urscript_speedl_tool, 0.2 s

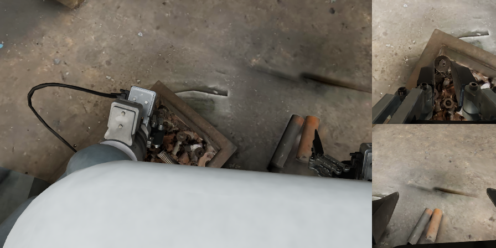R 259 948 200, -3 56 83, 100 -1 4, 101. L -64 1061 259, 17 83 54, 96 -2 -27, 19. Camera 1197, 0 98 21, 100 0 0

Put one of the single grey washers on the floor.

speedl(in_tool([0.000, 0.000, 0.000, 0.00, 0.00, 0.00]), a=5) # right
rq_move(0) # right
speedl(in_tool([0.074, -0.246, -0.014, -0.44, 0.00, 0.70]), a=5) # left
rq_move(225) # left
